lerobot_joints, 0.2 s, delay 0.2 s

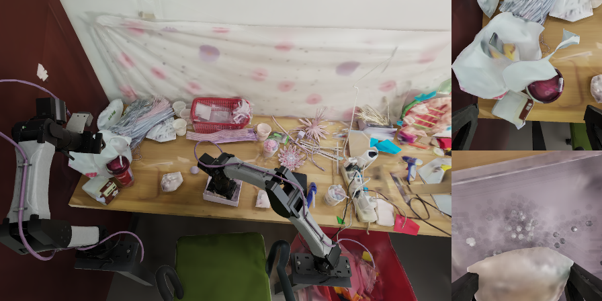R joints 56 139 114 -65 0 75, 259 -14 27, 0 -1 -100, -33 -94 1, 57. L joints 13 74 91 -78 6 11, 278 444 313, 48 1 -88, 1 -100 0, 90. Camera -184 -32 997, 57 1 -82, 6 -100 3
{"right_j1.pos": 56.4, "right_j2.pos": 138.7, "right_j3.pos": 113.6, "right_j4.pos": -65.3, "right_j5.pos": 0.4, "right_j6.pos": 75.4, "right_grip.pos": 64, "left_j1.pos": 12.9, "left_j2.pos": 74.1, "left_j3.pos": 90.6, "left_j4.pos": -78.1, "left_j5.pos": 5.9, "left_j6.pos": 10.7, "left_grip.pos": 100}

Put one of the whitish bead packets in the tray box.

{"right_j1.pos": 56.4, "right_j2.pos": 138.1, "right_j3.pos": 112.9, "right_j4.pos": -65.1, "right_j5.pos": 0.1, "right_j6.pos": 75.3, "right_grip.pos": 81, "left_j1.pos": 4.6, "left_j2.pos": 75.7, "left_j3.pos": 86.4, "left_j4.pos": -73.6, "left_j5.pos": 5.7, "left_j6.pos": 16.5, "left_grip.pos": 80}
